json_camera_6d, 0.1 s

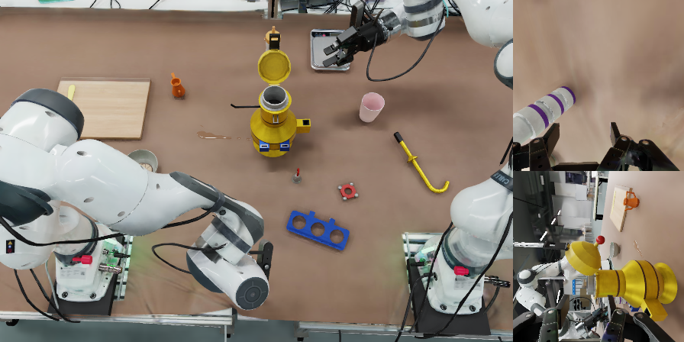R 211 -337 1162, -89 46 -6, 12 34 93, 51. L -95 215 1094, -24 -7 97, -15 99 4, 67. Camera 1158, -1 -44 -90
{"right": {"position": [0.211, -0.337, 1.162], "rotation": [-0.449, -0.819, 0.357, 0.115, 0.343, 0.932], "gripper": 0.051}, "left": {"position": [-0.095, 0.215, 1.094], "rotation": [0.960, 0.137, 0.243, -0.150, 0.988, 0.036], "gripper": 0.067}}

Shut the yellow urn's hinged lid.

{"right": {"position": [0.171, -0.350, 1.184], "rotation": [-0.410, -0.765, 0.497, 0.081, 0.512, 0.855], "gripper": 0.052}, "left": {"position": [-0.095, 0.216, 1.094], "rotation": [0.960, 0.137, 0.242, -0.150, 0.988, 0.034], "gripper": 0.067}}
